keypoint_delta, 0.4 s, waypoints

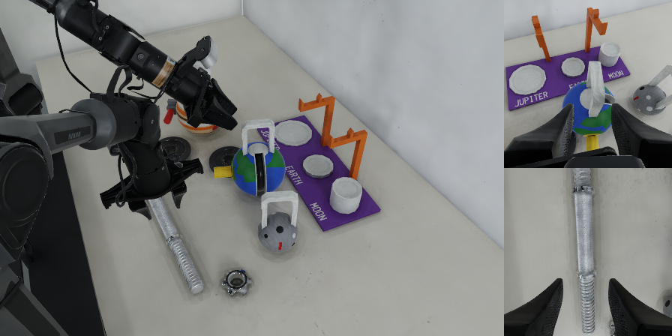R -167 561 471, 0 99 14, 91 -6 42, 46. L -49 479 620, 76 65 -2, 3 -7 -100, 39. Camera 669, -1 71 71, 100 1 0

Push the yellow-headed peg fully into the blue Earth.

R535447462484489560496483552 L479541516500495484504501492
